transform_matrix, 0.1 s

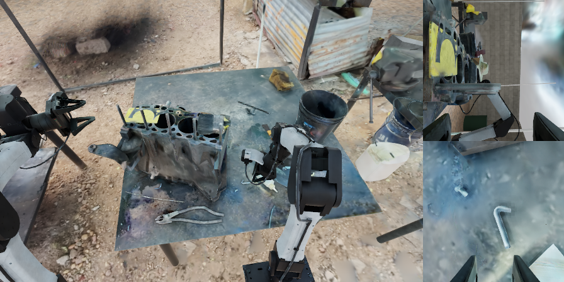R 318 -313 58, -2 43 -90, 93 -32 -17, 28. L 474 231 323, 26 -96 0, 1 0 100, 65. Camera -90 -86 799, 63 -9 -77, -14 -99 0
right matrix: 0.365 0.931 -0.015 0.318 0.844 -0.325 0.427 -0.313 0.392 -0.169 -0.904 0.058; gripper: 0.028
left matrix: 0.965 0.007 0.264 0.474 0.264 0.003 -0.965 0.231 -0.008 1.000 0.001 0.323; gripper: 0.065

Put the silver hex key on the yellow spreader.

right matrix: 0.043 0.999 0.022 0.332 0.842 -0.048 0.538 -0.307 0.539 -0.005 -0.843 0.063; gripper: 0.027
left matrix: 0.965 0.007 0.264 0.474 0.264 0.003 -0.965 0.231 -0.007 1.000 0.001 0.324
